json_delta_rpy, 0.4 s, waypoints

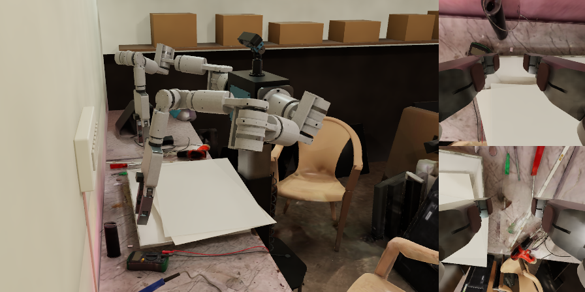R 451 -383 149, 0 -1 -100, -1 -100 1, 101. L 620 309 121, 23 -3 -97, -14 -99 -1, 67. Base. Camera 852 1629 876, -36 -87 -34, -93 38 0

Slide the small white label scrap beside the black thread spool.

{"right": {"position": {"x": 0.0, "y": -0.2, "z": -0.3}, "rotation": {"roll": -0.1, "pitch": 0.1, "yaw": 0.0}}, "left": {"position": {"x": -14.4, "y": 2.7, "z": 11.8}, "rotation": {"roll": 0.0, "pitch": 0.0, "yaw": -0.1}, "grip": 0.68}}
